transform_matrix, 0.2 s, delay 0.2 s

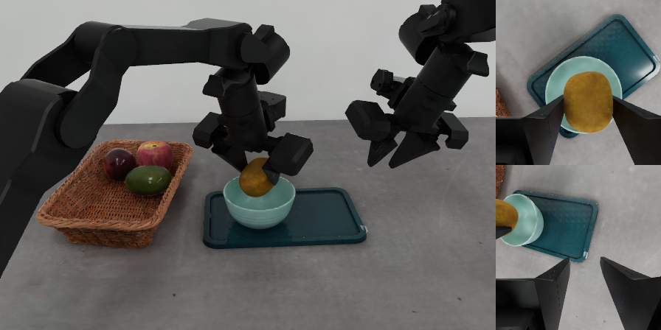R 401 -214 132, 25 29 -92, 25 -94 -23, 37. L 429 -21 99, 28 -21 -94, -61 -79 -1, 50. Camera -210 29 458, 88 -5 -47, -5 -100 0
right matrix: 0.935 0.253 0.249 0.401 0.175 -0.939 0.295 -0.214 0.308 -0.232 -0.923 0.132; gripper: 0.037
left matrix: 0.742 -0.608 0.283 0.429 -0.571 -0.794 -0.209 -0.021 0.351 -0.006 -0.936 0.099; gripper: 0.050

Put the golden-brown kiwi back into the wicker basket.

right matrix: 0.935 0.254 0.248 0.411 0.178 -0.940 0.289 -0.176 0.307 -0.226 -0.925 0.129
left matrix: 0.767 -0.566 0.301 0.425 -0.529 -0.824 -0.200 0.074 0.362 -0.006 -0.932 0.138; gripper: 0.036
